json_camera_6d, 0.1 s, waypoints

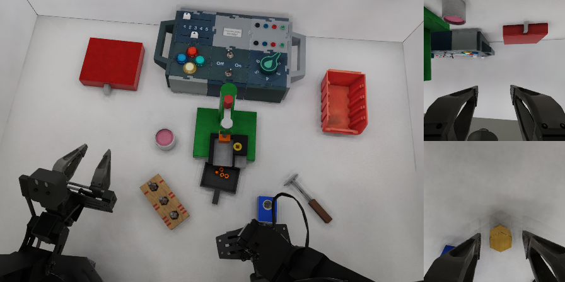R 85 230 707, -2 29 96, -98 16 -7, 45. L -234 24 605, 22 -79 57, -97 -24 5, 45. Camera 774, 1 -29 -96
{"right": {"position": [0.085, 0.230, 0.707], "rotation": [0.173, 0.943, -0.284, -0.985, 0.161, -0.066], "gripper": 0.045}, "left": {"position": [-0.234, 0.024, 0.605], "rotation": [-0.093, 0.566, 0.819, -0.970, -0.237, 0.053], "gripper": 0.045}}

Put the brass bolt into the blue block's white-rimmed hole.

{"right": {"position": [0.086, 0.231, 0.708], "rotation": [0.164, 0.943, -0.289, -0.986, 0.154, -0.058], "gripper": 0.040}, "left": {"position": [-0.233, 0.024, 0.606], "rotation": [-0.091, 0.567, 0.819, -0.970, -0.237, 0.056], "gripper": 0.046}}
